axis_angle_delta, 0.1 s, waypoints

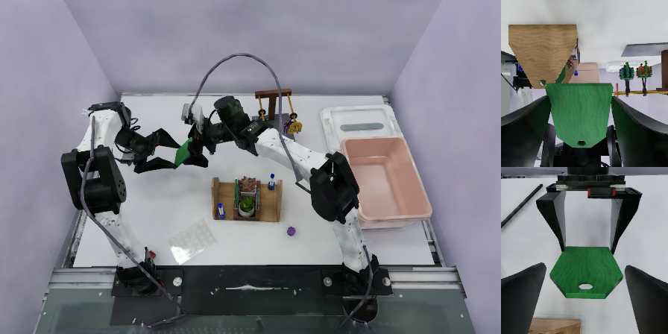R 348 188 198, 3 94 -35, 100 -3 0, 91. L 351 245 144, -2 -60 -80, 100 -3 0, 72. Camera -174 6 948, 52 0 -86, 0 -100 0

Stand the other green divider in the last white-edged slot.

right position: 0.0 0.0 0.3; rotation: 0.19 -0.98 0.04 0.8; gripper: 9.2
left position: 0.0 0.0 0.0; rotation: 0.20 0.42 -0.88 0.1; gripper: 3.1
